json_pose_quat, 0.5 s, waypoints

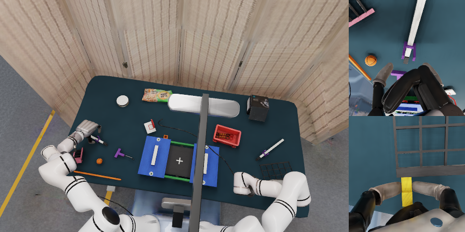R 257 -461 70, 15 2 -99, 17 -99 0, 13, tips 14 97 113, 4 114 148, -8 77 94, -25 82 78, -43 75 77. L 427 488 76, -16 -40 -90, 98 -20 -8, 57, tips 23 88 127, 44 135 145, 34 76 79, 51 74 70, 61 80 51. Camera 14 26 1205, 46 3 -89, 10 -99 2
{"right": {"position": [0.257, -0.461, 0.070], "rotation": [0.005, -0.993, -0.085, -0.077], "gripper": 0.013, "thumb": [0.014, 0.097, 0.113], "index": [0.004, 0.114, 0.148], "middle": [-0.008, 0.077, 0.094], "ring": [-0.025, 0.082, 0.078], "little": [-0.043, 0.075, 0.077]}, "left": {"position": [0.427, 0.488, 0.076], "rotation": [0.106, 0.750, 0.624, -0.192], "gripper": 0.057, "thumb": [0.023, 0.088, 0.127], "index": [0.044, 0.135, 0.145], "middle": [0.034, 0.076, 0.079], "ring": [0.051, 0.074, 0.070], "little": [0.061, 0.080, 0.051]}}

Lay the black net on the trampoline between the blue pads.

{"right": {"position": [0.294, -0.441, 0.108], "rotation": [0.005, -0.924, -0.371, -0.094], "gripper": 0.000, "thumb": [0.014, 0.096, 0.113]}, "left": {"gripper": 0.063}}
